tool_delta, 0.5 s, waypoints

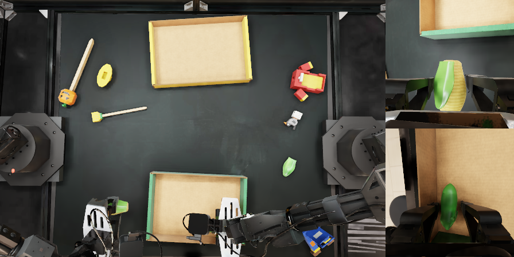R 75 829 -222, -26 93 -26, 5 28 96, 36. L -194 738 -147, 25 89 37, -3 39 -92, 39. Camera 847, 0 100 7, 100 0 0

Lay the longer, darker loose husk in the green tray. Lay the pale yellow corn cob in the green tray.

R506497474500500500501 L500500500500500500489
